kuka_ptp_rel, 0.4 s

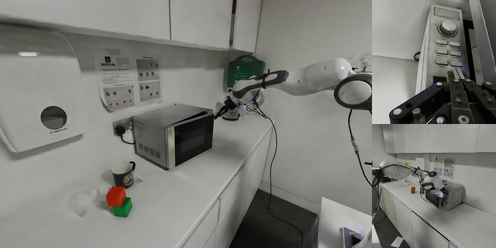R joints -21 24 5 -91 35 148 -55, 787 -193 212, 65 15 -75, -24 97 -2, 0. Camera 301 697 549, 60 -72 -36, -77 -64 0

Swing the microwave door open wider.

PTP_REL {A1 7.94, A2 2.89, A3 -4.82, A4 13.08, A5 -13.88, A6 -10.06, A7 21.87}
